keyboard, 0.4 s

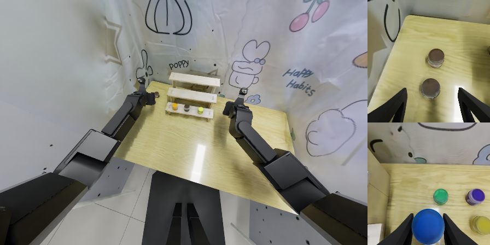R 270 455 351, 20 62 75, 96 2 -27, 34. L -206 486 449, 9 64 77, 99 0 -12, 59. Base. Camera 573, 1 88 48, 100 -1 0

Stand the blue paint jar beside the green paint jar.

R> d23 f70 s5 k1 e1 l1 x6
